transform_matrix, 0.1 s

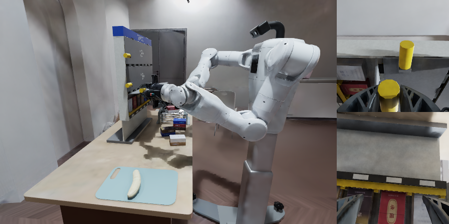R 564 -78 214, 88 -2 -47, -3 100 -8, 66. L 590 92 323, 86 -50 0, 0 0 100, 20. Camera 317 903 447, 17 -95 -27, -98 -17 0
right matrix: -0.467 -0.026 0.884 0.564 -0.084 0.996 -0.015 -0.078 -0.880 -0.081 -0.468 0.214; gripper: 0.066
left matrix: 0.502 0.003 0.865 0.590 0.865 -0.005 -0.502 0.092 0.003 1.000 -0.005 0.323; gripper: 0.020

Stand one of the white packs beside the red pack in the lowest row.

right matrix: -0.551 -0.025 0.834 0.540 -0.080 0.997 -0.022 -0.102 -0.830 -0.079 -0.552 0.212
left matrix: 0.503 0.002 0.864 0.584 0.864 -0.005 -0.503 0.093 0.004 1.000 -0.005 0.298; gripper: 0.016
